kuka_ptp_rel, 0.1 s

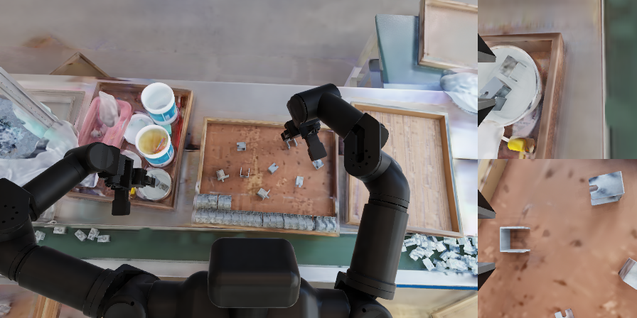R joints 73 -166 -43 -58 45 -52 6, 555 -148 163, 16 8 -98, -43 90 0, 45. L joints 66 108 42 -98 -49 -48 -23, 365 354 119, 10 -20 -98, -1 98 -20, 38. Camera 47 19 1227, 36 2 -93, 5 -100 0

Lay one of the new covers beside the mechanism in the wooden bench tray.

R: PTP_REL {A1 0.25, A2 1.44, A3 -0.06, A4 -3.09, A5 -0.53, A6 2.53, A7 3.05}
R: GRIP(45.2)
L: GRIP(38.0)
